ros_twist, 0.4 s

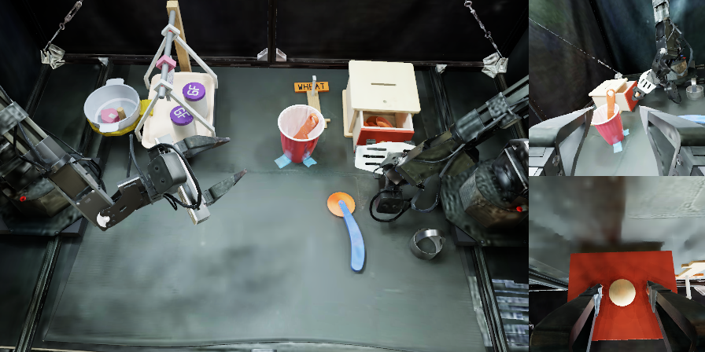R 118 -252 56, 70 -3 -72, 5 100 1, 43. L -33 61 228, 52 -85 -3, -81 -48 -33, 54. Camera -427 -3 812, 52 1 -85, 3 -100 0

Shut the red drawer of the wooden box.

right_twist: {linear: {x: 0.074, y: -0.003, z: -0.001}, angular: {x: 0.01, y: -0.02, z: 0.00}}
right_gripper: {position: 0.042}
left_twist: {linear: {x: 0.000, y: 0.000, z: 0.000}, angular: {x: 0.00, y: 0.00, z: 0.00}}
left_gripper: {position: 0.054}
